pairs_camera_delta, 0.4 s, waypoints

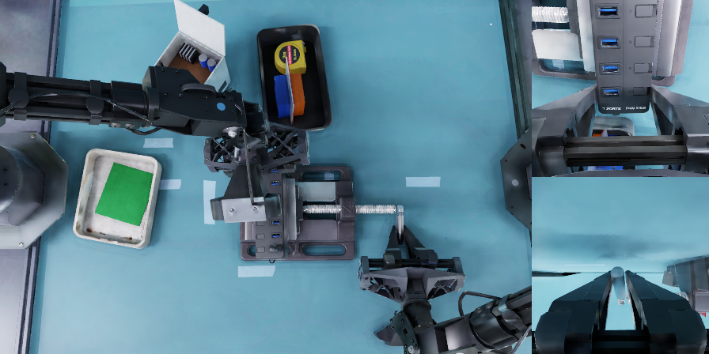R 223 97 773, 3 -69 73, -100 0 4, 10. L 5 -17 755, 23 29 93, -97 6 22, 46. Camera 806, -3 -22 -98

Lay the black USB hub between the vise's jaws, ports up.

R: position x=+0 y=+2 z=-1 rotation rx=-0.3 ry=-0.2 rz=-0.5 grip=-10 | L: position x=-9 y=+1 z=+5 rotation rx=+0.0 ry=-3.8 rz=+1.4 grip=-17
